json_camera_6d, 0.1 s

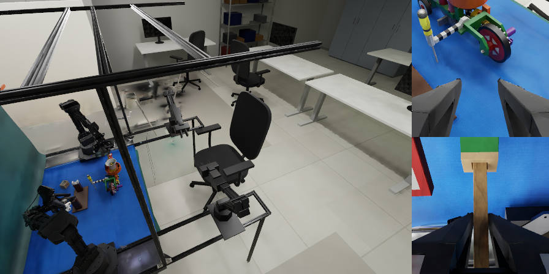R -752 117 1536, -9 59 80, -93 24 -29, 11. L -737 326 1104, 31 -18 93, 94 22 -27, 31. Camera 1182, 0 -77 -63
{"right": {"position": [-0.752, 0.117, 1.536], "rotation": [0.363, 0.769, -0.526, -0.927, 0.242, -0.286], "gripper": 0.011}, "left": {"position": [-0.737, 0.326, 1.104], "rotation": [0.155, -0.960, -0.234, 0.939, 0.217, -0.268], "gripper": 0.031}}

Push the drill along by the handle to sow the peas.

{"right": {"position": [-0.746, 0.129, 1.523], "rotation": [0.362, 0.767, -0.529, -0.928, 0.241, -0.285], "gripper": 0.000}, "left": {"position": [-0.737, 0.326, 1.104], "rotation": [0.154, -0.960, -0.235, 0.939, 0.216, -0.267], "gripper": 0.032}}
